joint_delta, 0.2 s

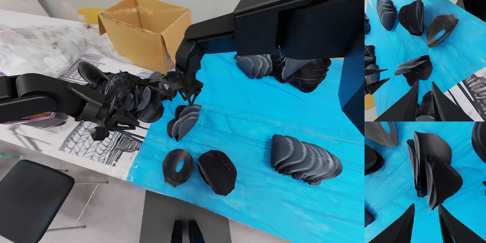R joints -87 2 118 -57 -67 70 44, 550 -2 164, -21 -6 -98, 79 58 -20, 37. L joints 69 -66 -92 116 -22 -37 30, 412 186 204, -6 -69 -72, -44 66 -61, 20. Torso joints 42. Base. Camera 216 25 569, 50 0 -87, 0 -100 0

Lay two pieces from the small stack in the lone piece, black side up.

R509489498520501504503501 L500500500500500500500501 B500500500
